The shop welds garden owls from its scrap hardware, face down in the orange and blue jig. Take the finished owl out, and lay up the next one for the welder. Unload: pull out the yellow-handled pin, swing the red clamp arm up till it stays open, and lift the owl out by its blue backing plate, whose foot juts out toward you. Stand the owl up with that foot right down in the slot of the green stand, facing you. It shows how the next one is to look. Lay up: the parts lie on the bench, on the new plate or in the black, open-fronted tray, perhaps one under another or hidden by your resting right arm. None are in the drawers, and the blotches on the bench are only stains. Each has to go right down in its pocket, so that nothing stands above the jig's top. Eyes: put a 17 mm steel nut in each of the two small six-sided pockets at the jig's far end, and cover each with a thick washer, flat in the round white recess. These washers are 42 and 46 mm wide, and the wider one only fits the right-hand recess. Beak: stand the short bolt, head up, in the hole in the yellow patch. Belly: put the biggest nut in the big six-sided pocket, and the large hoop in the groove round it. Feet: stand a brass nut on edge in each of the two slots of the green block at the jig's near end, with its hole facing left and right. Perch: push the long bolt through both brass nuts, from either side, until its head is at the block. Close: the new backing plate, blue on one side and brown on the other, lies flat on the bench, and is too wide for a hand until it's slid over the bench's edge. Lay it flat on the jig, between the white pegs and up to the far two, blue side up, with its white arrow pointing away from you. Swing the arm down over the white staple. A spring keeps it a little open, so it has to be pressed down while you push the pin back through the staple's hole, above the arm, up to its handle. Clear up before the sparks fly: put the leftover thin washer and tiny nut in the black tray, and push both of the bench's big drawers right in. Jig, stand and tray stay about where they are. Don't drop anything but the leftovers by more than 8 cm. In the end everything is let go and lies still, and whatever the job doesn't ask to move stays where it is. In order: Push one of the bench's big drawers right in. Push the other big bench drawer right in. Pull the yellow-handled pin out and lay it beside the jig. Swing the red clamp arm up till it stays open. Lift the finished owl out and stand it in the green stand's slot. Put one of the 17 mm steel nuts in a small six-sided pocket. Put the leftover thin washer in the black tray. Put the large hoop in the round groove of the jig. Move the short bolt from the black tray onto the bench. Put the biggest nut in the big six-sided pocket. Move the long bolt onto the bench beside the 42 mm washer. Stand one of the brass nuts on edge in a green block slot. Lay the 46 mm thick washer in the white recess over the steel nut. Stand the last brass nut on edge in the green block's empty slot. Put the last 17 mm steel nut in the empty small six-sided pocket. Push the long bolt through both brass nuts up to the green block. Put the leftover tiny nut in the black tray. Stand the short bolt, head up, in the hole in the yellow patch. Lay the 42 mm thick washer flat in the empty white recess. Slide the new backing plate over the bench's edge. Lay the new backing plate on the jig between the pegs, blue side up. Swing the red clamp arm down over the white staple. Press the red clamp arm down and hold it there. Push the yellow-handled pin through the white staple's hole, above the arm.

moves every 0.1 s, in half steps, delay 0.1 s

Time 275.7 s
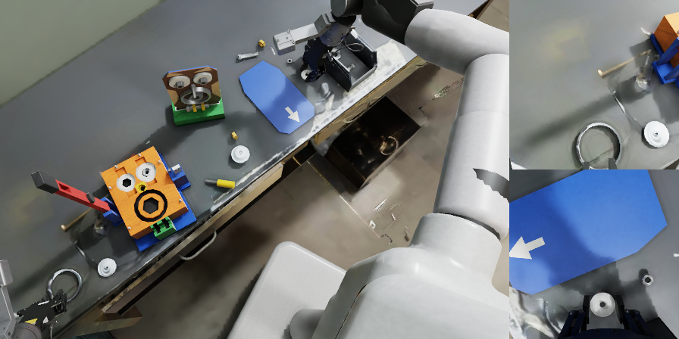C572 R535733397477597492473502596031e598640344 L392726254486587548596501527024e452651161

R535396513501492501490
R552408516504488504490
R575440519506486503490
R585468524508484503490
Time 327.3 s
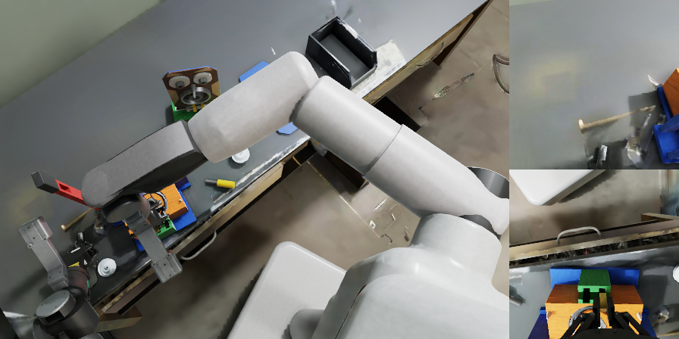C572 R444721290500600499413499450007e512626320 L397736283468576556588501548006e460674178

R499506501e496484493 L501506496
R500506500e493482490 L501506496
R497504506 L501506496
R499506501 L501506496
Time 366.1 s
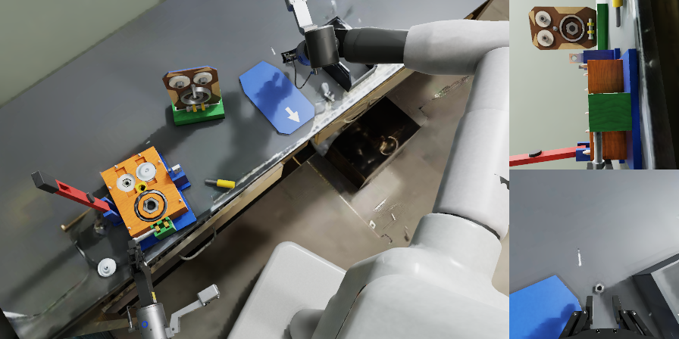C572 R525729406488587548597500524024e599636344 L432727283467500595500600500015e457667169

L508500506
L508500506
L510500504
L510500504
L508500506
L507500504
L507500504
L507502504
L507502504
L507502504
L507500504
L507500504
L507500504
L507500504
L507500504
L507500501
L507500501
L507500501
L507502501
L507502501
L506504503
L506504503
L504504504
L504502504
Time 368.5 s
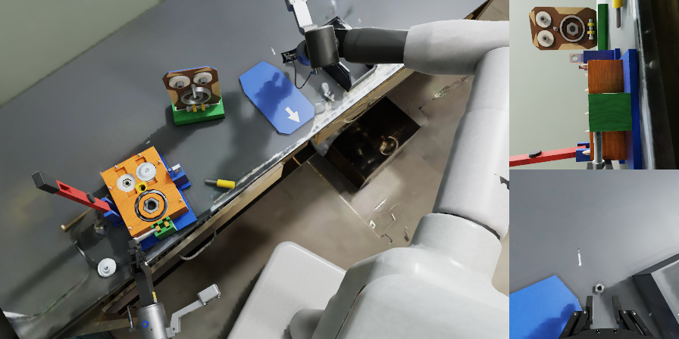C572 R525729406488587548597500524024e599636344 L432728283468500595500600500015e457667169

L504502504
L504502504
L504500504
L504500504
L504498504
L504498504
L503498503
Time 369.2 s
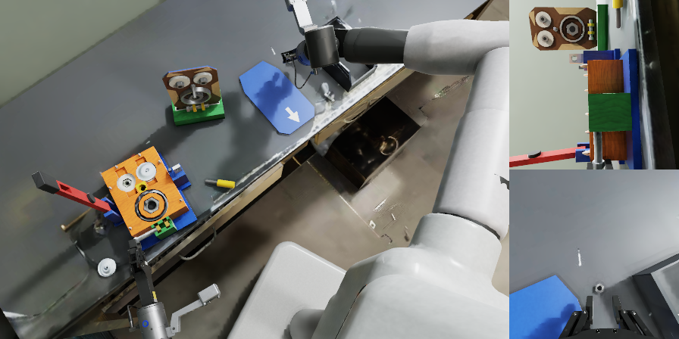C572 R525729406488587548597500524024e599636344 L432728283468501595501600500015e457667169

hold
L503496500
L503496500
hold
L503500500
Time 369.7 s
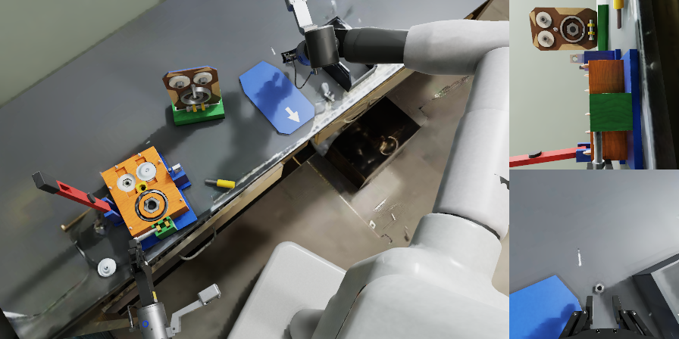C572 R525729406488587548597500524024e599636344 L432727283468501595501600500015e457667169

hold
L504500499
L504502499
L503504500
L503504500
L503506500
L503506500
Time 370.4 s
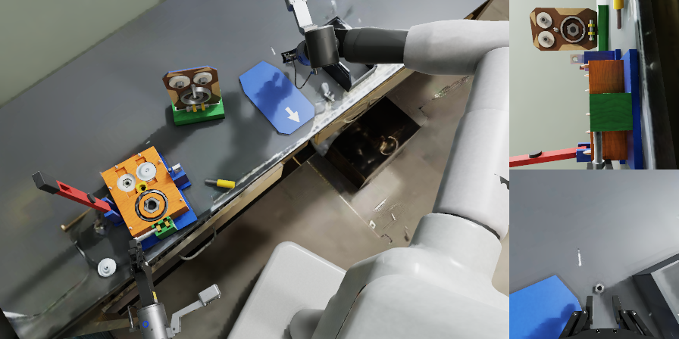C572 R525729406488587548597500524024e599636344 L432727283468500595501600500015e457667169

L501506501
L501506501
L503504503
L503504503
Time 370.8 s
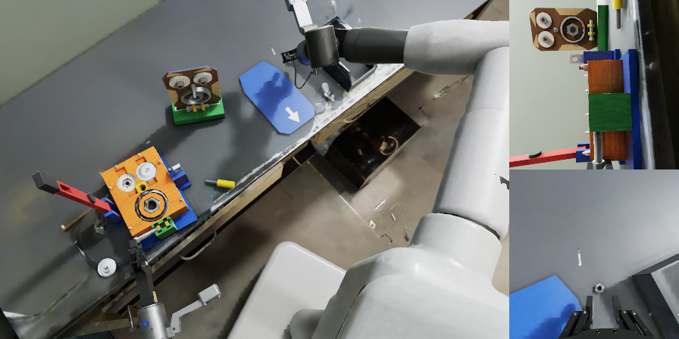C572 R525729406488587548597500524024e599636344 L432728283468500595500600500015e457667169

L501504504
L501502504
hold
L500500503
hold
hold
L501498501
hold
L501498499
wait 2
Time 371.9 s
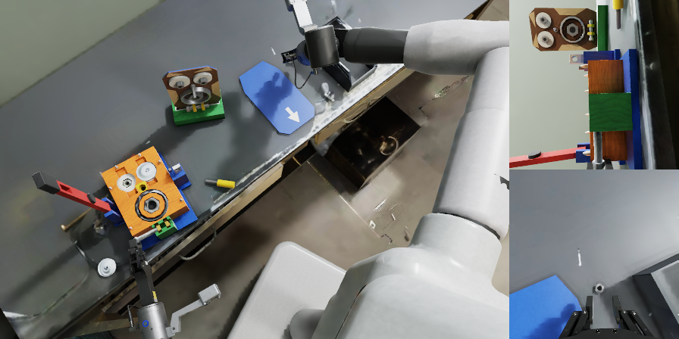C572 R525729406488587548597500524024e599636344 L432727283468501595501600500015e457667169

L501498499
L501500499
hold
L501502499
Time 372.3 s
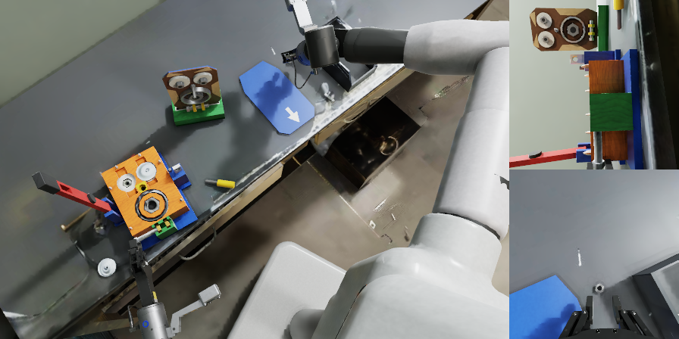C572 R525729406488587548597500524024e599636344 L432727283468500595501600500015e457667169

hold
L501504499
L501506499
L503506500
L501506501
L501500501
hold
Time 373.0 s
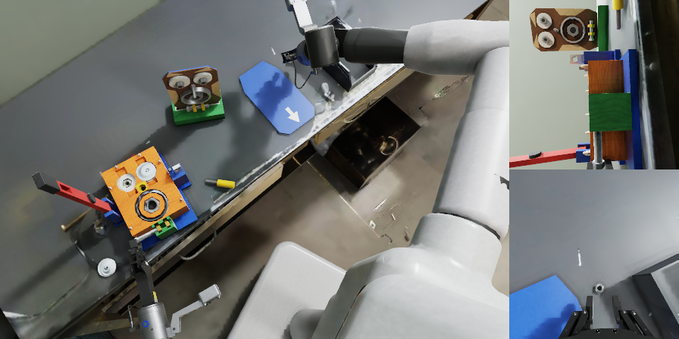C572 R525729406488587548597500524024e599636344 L432727283468500595500600500015e457667169

hold
hold
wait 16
R499518507500508500500 L493500496
R494536514500514500500 L485500493
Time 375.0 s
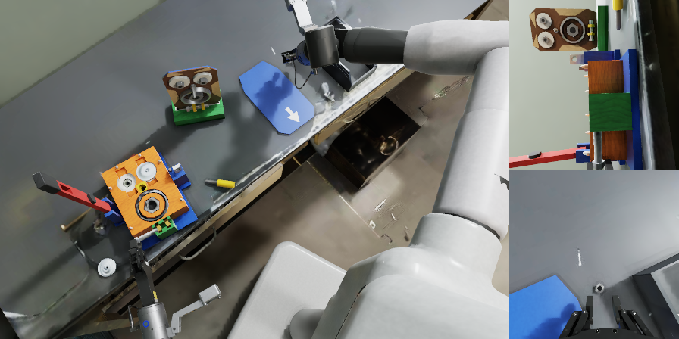C572 R525730407489587549598500522024e598638344 L432727283468500595501600500015e457666169

R491544514499514499500 L485490493
R494542514499512499500 L486478494
R494532514500506500500 L489474494
R498526513 L489476494
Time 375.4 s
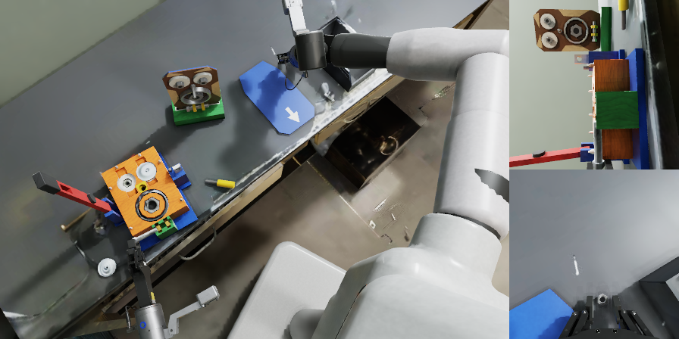C572 R523737410493587549599500514024e593644345 L432724283469500595501600500015e456665167

R501516507 L489488494
R503508500 L487496496
L490500496
L490500496
